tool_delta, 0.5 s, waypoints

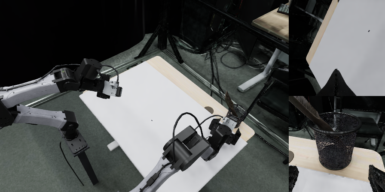R 415 888 583, 61 26 75, 78 -1 -63, 93. L -113 702 655, 72 60 36, -19 66 -73, 0. Camera 953, 0 75 66, 100 0 0

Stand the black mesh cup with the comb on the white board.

R510502590500500500501 L502497500501501500500
